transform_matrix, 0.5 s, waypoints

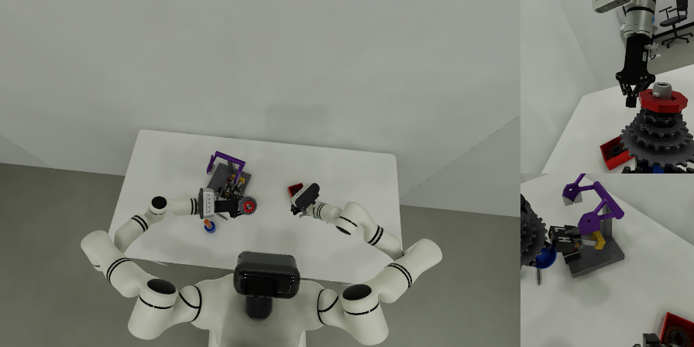R 359 -124 171, 40 40 -82, 71 -70 0, 0. L 337 56 195, 19 -88 -42, -94 -3 -35, 24. Camera 19 3 1282, 38 0 -92, 3 -100 1
right matrix: 0.576 0.710 0.404 0.359 0.584 -0.704 0.404 -0.124 0.572 0.003 -0.820 0.171; gripper: 0.000
left matrix: -0.297 -0.935 0.192 0.337 -0.465 -0.034 -0.885 0.056 0.834 -0.352 -0.425 0.195; gripper: 0.024

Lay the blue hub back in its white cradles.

right matrix: 0.575 0.709 0.408 0.358 0.582 -0.705 0.405 -0.123 0.575 0.005 -0.818 0.172
left matrix: -0.540 -0.778 0.322 0.405 -0.768 0.300 -0.566 0.125 0.344 -0.553 -0.759 0.255; gripper: 0.000
